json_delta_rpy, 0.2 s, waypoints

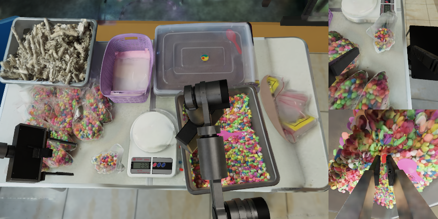R 474 -244 78, -7 -19 -98, 81 -58 5, 9. L 378 191 113, 7 -65 -76, -99 -11 0, 91. Camera 239 -195 964, 35 11 -93, 8 -99 -8

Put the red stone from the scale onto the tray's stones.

{"right": {"position": {"x": 0.3, "y": -1.0, "z": -1.4}, "rotation": {"roll": -0.3, "pitch": 0.3, "yaw": 0.4}, "grip": 0.03}, "left": {"position": {"x": -0.1, "y": -0.2, "z": 0.0}, "grip": 1.00}}
